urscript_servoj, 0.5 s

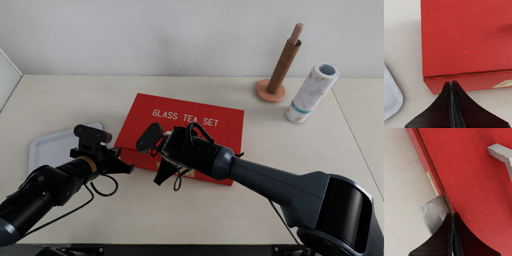R joints 60 105 -85 -14 58 9, 262 41 149, 33 13 -93, 79 -58 20, 0. L joints -22 61 -32 8 23 -12, 273 202 170, 67 -19 -72, -28 -96 -1, 0. Camera 0 -1 718, 54 -1 -84, -1 -100 1
servoj([1.0519, 1.8392, -1.4771, -0.2365, 1.0061, 0.1549]) # right
rq_move(255) # right
servoj([-0.3882, 1.0616, -0.5662, 0.1406, 0.4042, -0.2122]) # left
rq_move(255) # left

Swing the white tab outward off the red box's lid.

servoj([1.0583, 1.8216, -1.4558, -0.2356, 0.9874, 0.1666]) # right
servoj([-0.3937, 1.0606, -0.5664, 0.1372, 0.3948, -0.2204]) # left
